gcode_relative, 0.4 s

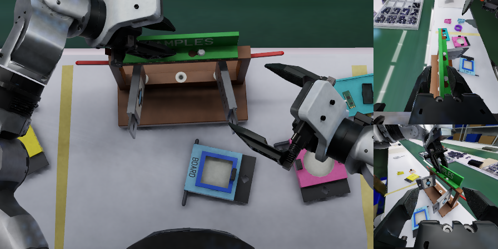R 266 -72 192, 51 82 -26, 85 -53 0, 82. L 354 33 162, 1 -76 -64, -100 -5 4, 29. Camera 87 5 847, 22 1 -98, 0 -100 -1

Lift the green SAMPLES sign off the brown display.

T2 G91 G1 X-0.9 Y0.3 Z-0.1 A0.0 B0.0 C0.0 S28.2
